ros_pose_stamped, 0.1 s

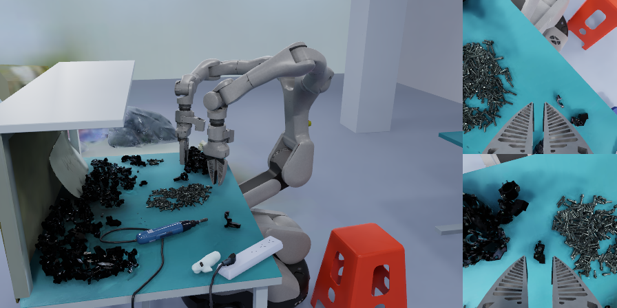R 533 -78 104, 8 6 -99, 49 87 10, 49. L 488 271 130, 1 -1 -100, -58 81 -1, 18. Camera 987 1732 810, -34 -88 -34, -93 36 0
right_pose: {position: {x: 0.5332, y: -0.0781, z: 0.1038}, orientation: {x: 0.255, y: 0.965, z: 0.042, w: 0.031}}
right_gripper: {position: 0.0490}
left_pose: {position: {x: 0.4878, y: 0.2713, z: 0.1297}, orientation: {x: -0.305, y: 0.952, z: -0.005, w: 0.003}}
left_gripper: {position: 0.0184}

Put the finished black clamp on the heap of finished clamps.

right_pose: {position: {x: 0.5343, y: -0.0752, z: 0.1014}, orientation: {x: 0.234, y: 0.972, z: 0.024, w: 0.015}}
right_gripper: {position: 0.0496}
left_pose: {position: {x: 0.4881, y: 0.2713, z: 0.1300}, orientation: {x: -0.306, y: 0.952, z: -0.006, w: 0.003}}
left_gripper: {position: 0.0194}
